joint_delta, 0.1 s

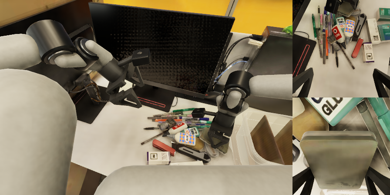R joints -60 57 -80 -113 46 70 -28, 331 -211 26, -25 3 -97, 80 -55 -22, 69. L joints -31 86 -21 -149 43 32 -56, 376 80 228, -4 -64 -77, -100 6 0, 89. Torso joints 560. Base. Camera 61 60 538, 69 0 -72, 0 -100 0

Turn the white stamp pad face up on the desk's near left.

R466500505494500516467494 B500500500
